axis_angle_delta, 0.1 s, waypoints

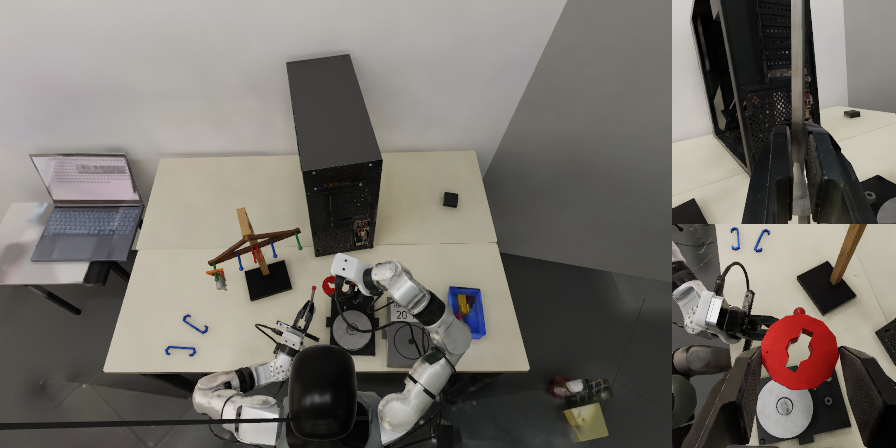R 281 -18 294, 18 72 -68, 97 -24 0, 46. L 287 55 152, 86 -41 31, -39 -91 -12, 7. Camera -83 -37 1147, 53 2 -85, -1 -100 -3

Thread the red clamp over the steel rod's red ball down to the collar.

right position: 0.0 0.0 0.0; rotation: 0.02 0.97 -0.22 0.2; gripper: 0.1
left position: 0.0 -0.8 0.4; rotation: -0.67 -0.57 0.47 5.6; gripper: 0.0
